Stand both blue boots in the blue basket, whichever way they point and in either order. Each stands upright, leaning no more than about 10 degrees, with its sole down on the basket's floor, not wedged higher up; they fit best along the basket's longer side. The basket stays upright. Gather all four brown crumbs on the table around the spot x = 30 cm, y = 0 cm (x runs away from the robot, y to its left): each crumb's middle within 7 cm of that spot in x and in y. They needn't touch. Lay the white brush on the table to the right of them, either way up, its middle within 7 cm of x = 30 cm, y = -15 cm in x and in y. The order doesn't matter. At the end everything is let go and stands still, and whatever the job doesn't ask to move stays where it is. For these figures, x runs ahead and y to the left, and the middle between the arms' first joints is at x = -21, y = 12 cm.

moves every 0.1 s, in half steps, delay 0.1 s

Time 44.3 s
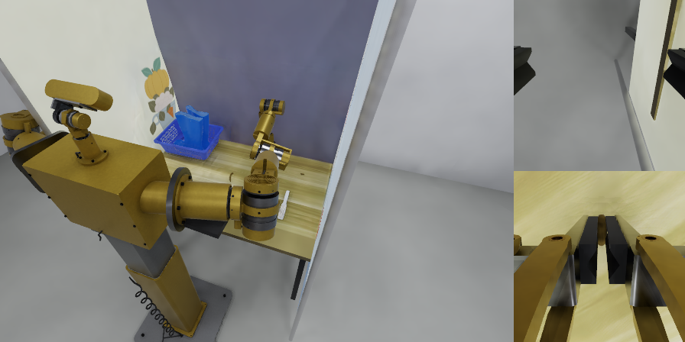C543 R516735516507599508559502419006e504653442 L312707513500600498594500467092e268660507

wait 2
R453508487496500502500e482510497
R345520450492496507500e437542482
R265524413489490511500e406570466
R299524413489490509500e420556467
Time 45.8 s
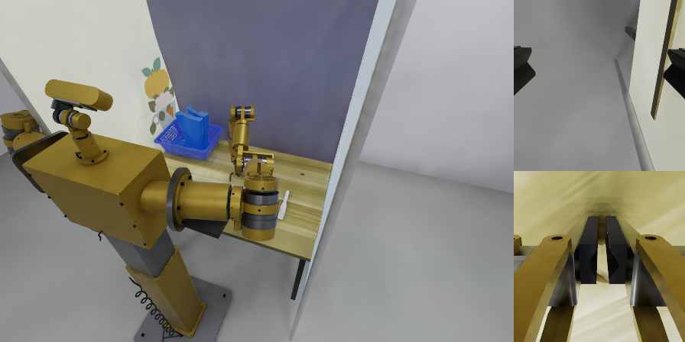C543 R477741501500600501563501422006e489663436 L312707513500600498594500467092e268660507

R500508498498500500521
R500502500498500500521
R500500500500500500514
hold
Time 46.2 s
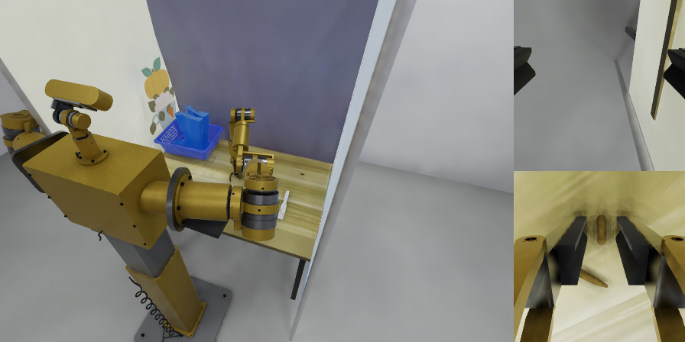C543 R476743500500600500563500422024e489664436 L312707513500600498594500467092e268660507

hold
hold
hold
R500488500500500500515
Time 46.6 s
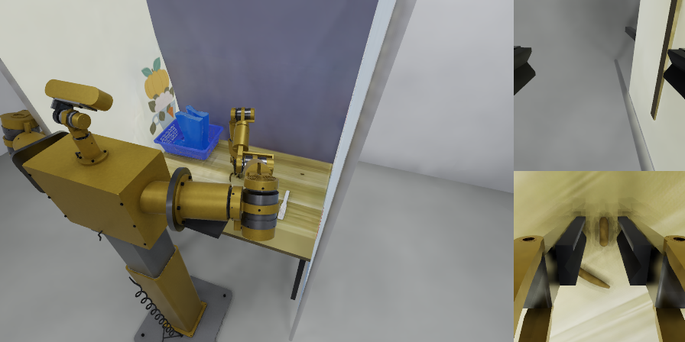C543 R476742501500600501563500422025e489664436 L312707513500600498594500467092e268660507

R500476500500500500515
R500470502500500500510
R500470504
R500470502e512488507
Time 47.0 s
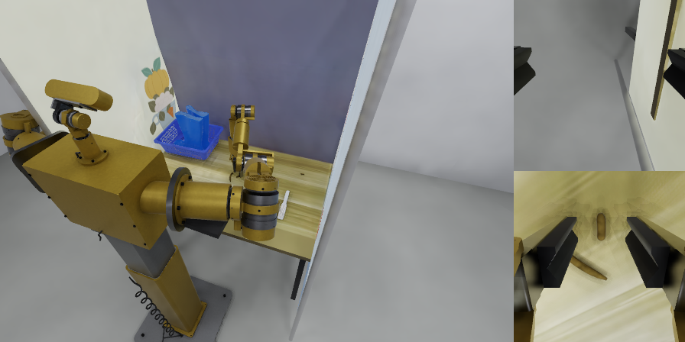C543 R477738500500600500563500422039e489662437 L312707513500600498594500467092e268660507

R500478502e514494505
R506492504
hold
hold
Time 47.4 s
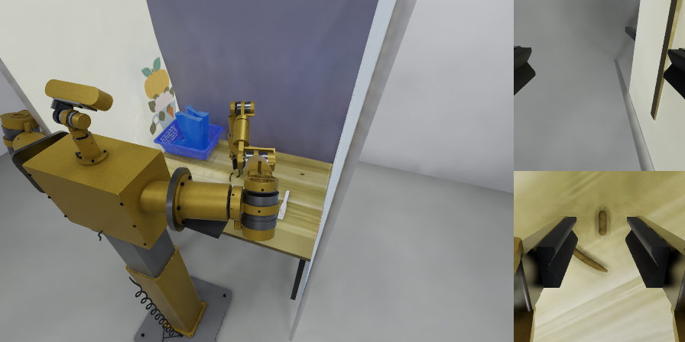C543 R476735501500600500563500423039e491660438 L312707513500600498594500467092e268660507

hold
R506498498502506500500e502508496
R518498497502522502500e504518494
R537500492502540502500e507526490
R555502485502556502500e511538487
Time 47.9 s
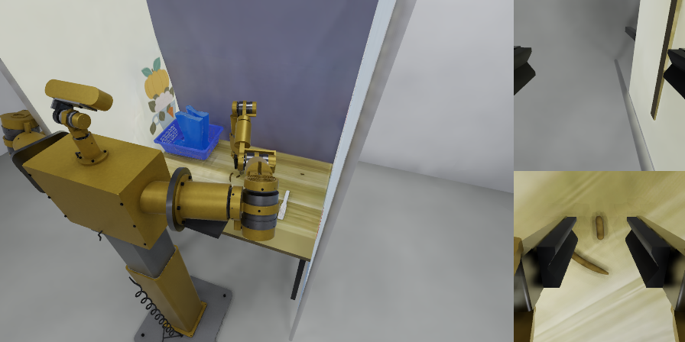C543 R479734500499600501553502415039e491663437 L312707513500600498594500467092e268660507

R574504477500570504500e513546483
R588508463500580502500e515550479
R595512448500586502500e516556475
R598516436498586502500e516554473
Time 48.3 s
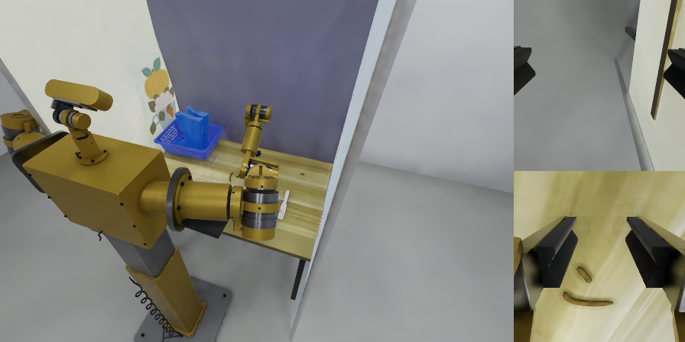C543 R496734494499600503499503400039e494671433 L312707513500600498594500467092e268660507

R592518432496582500500e516548475
R578516433496570498500e516540475
R560512446498554498500e511532481
R534508464498532498500e507520486
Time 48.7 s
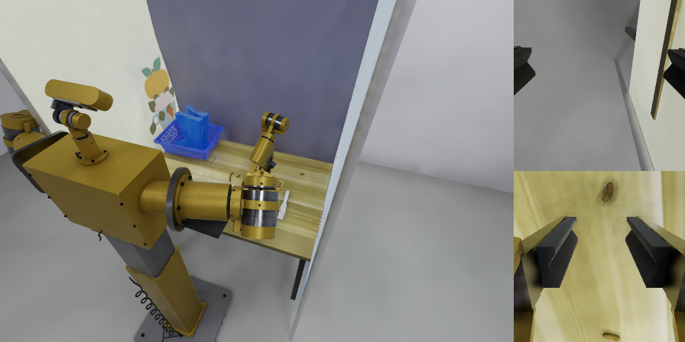C543 R514736481500600501445501417039e497680429 L312707513500600498594500467092e268660507

R513504485500510500500e502508494
R502502498
hold
hold
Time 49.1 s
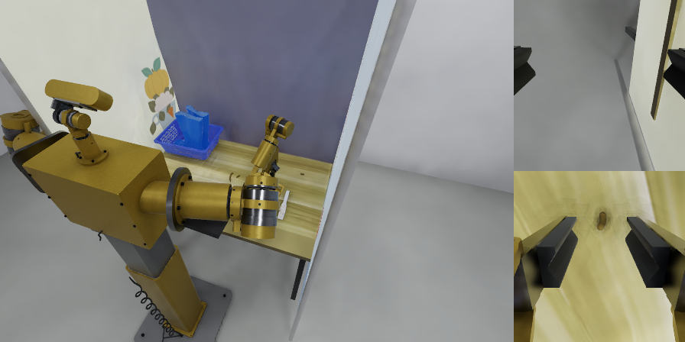C543 R518737477500600501437501423039e498683427 L312707513500600498594500467092e268660507

hold
R500512498
R500524498
R498526498
R498524498
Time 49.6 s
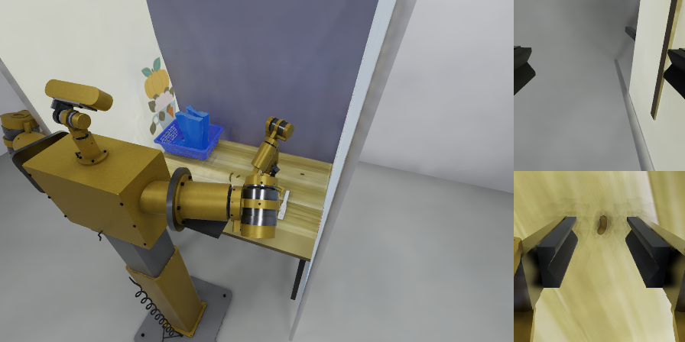C543 R518740477500600501437501422039e497684426 L312707513500600498594500467092e268660507

R498520498
R498514498
R498508498
R500500500498500500466e490494503
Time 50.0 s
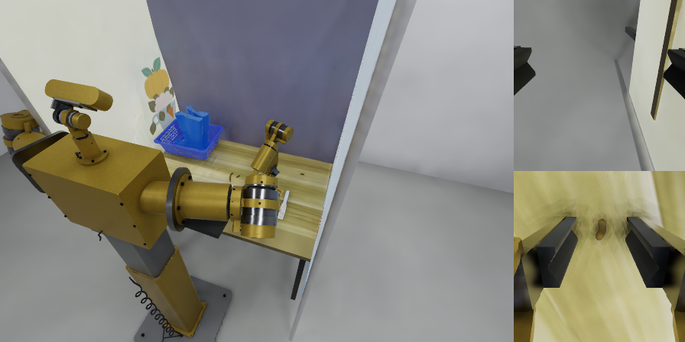C543 R518743477500600501437501422039e497685425 L312707513500600498594500467092e268660507

R500494500498500500466e490492505
R496492504502500500478
hold
R500488500
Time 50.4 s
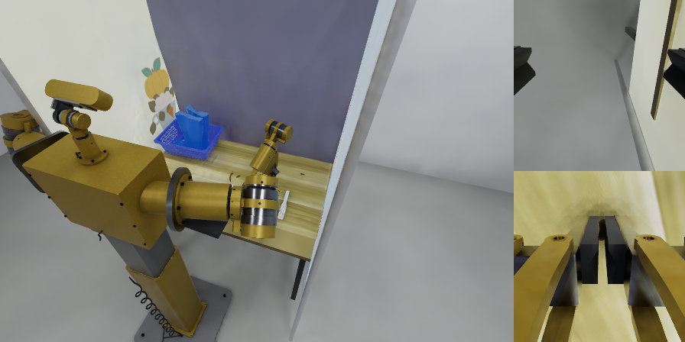C543 R518743477501600501437501423005e495685425 L312707513500600498594500467092e268660507

R500476500
R500472502
R500472502500500500507
R502472502
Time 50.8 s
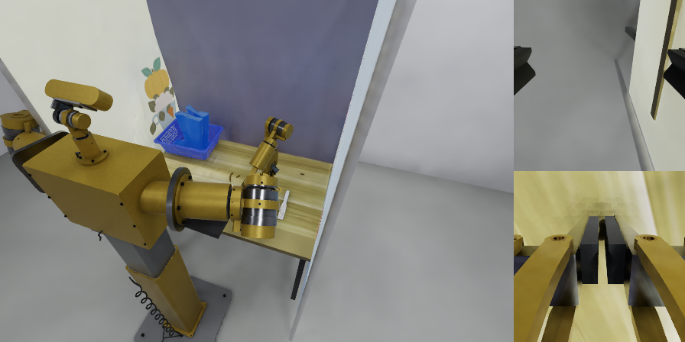C543 R517739477500600500437500423005e496683427 L312707513500600498594500467092e268660507

R502480502
R502492502e490492505
Re488494503
R494498502
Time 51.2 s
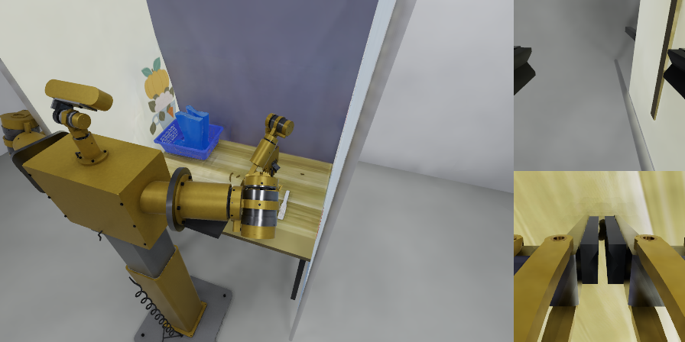C543 R518736476500600500437500423005e496681428 L312707513500600498594500467092e268660507

hold
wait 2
R498500506500496500500e498498502
R489502519500488500500e496490508
R474504536500478502500e491480513
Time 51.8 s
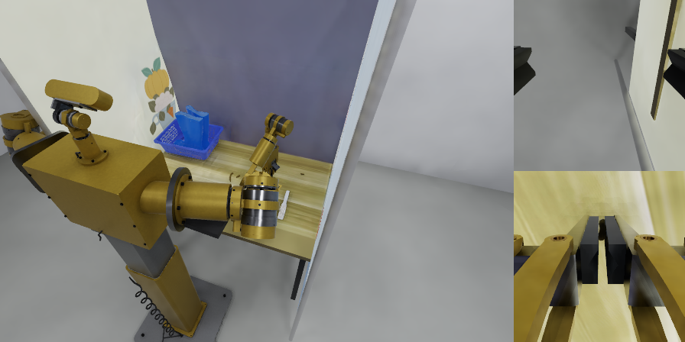C543 R517736478500600500438500421005e495680429 L312707513500600498594500467092e268660507

R459504550500466502500e487470517
R448504559500458502500e483460521
R438504562500454502500e483454523
R430502562500450500500e481452523
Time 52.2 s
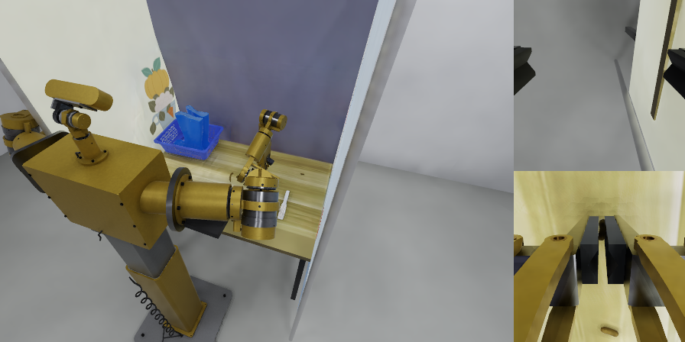C543 R509737489499600500462499408005e492674432 L312707513500600498594500467092e268660507

R426502557500450500500e481450521
R425502547500452500500e481452519
R431500538502458500500e483456515
R440502528500464500500e485462511
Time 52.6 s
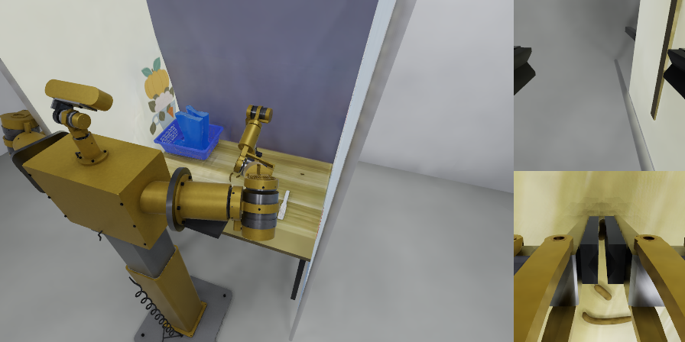C543 R494739500500600500498500400005e488664436 L312707513500600498594500467092e268660507

R455502519500472498500e489468509
R471498510500484500500e492482503
R490498503e496492502
R498498502
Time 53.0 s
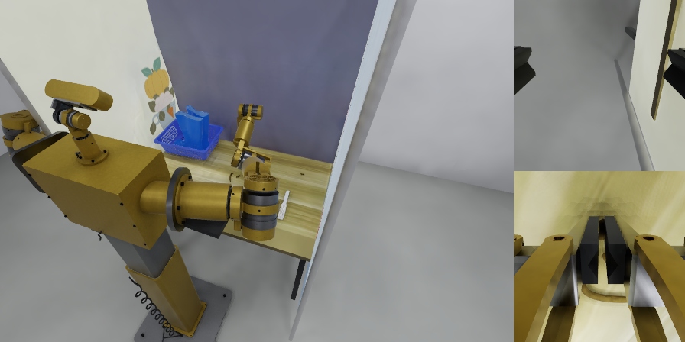C543 R485739504500600500515500401005e486659438 L312707513500600498594500467092e268660507

hold
hold
hold
R500508500
R498516500
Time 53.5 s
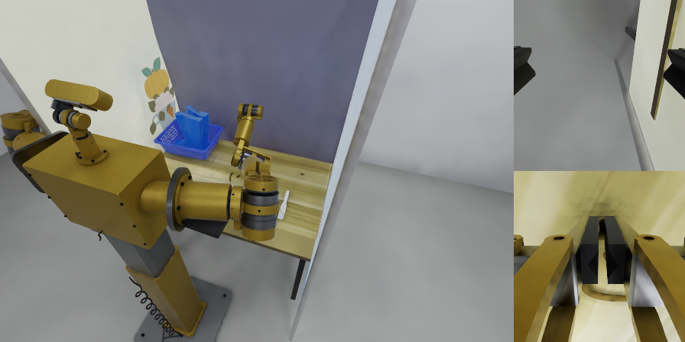C543 R485739504500600500515500401005e486658438 L312707513500600498594500467092e268660507

R498518500
R500518498
R500508498500500500522
R500502498500500500522
